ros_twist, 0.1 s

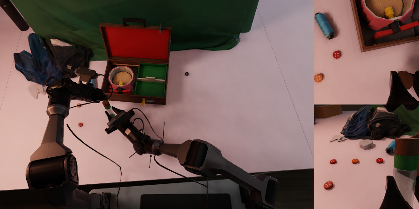R 367 255 61, 76 63 -15, 62 -78 -11, 28. L 402 282 155, 35 -25 -90, -36 -93 12, 22. Camera -2 56 903, 42 -1 -91, -7 -100 -2

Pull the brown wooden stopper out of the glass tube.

right_twist: {linear: {x: 0.010, y: 0.005, z: -0.007}, angular: {x: 0.01, y: -0.06, z: 0.00}}
right_gripper: {position: 0.017}
left_twist: {linear: {x: -0.018, y: 0.005, z: 0.000}, angular: {x: -0.03, y: 0.02, z: 0.02}}
left_gripper: {position: 0.022}
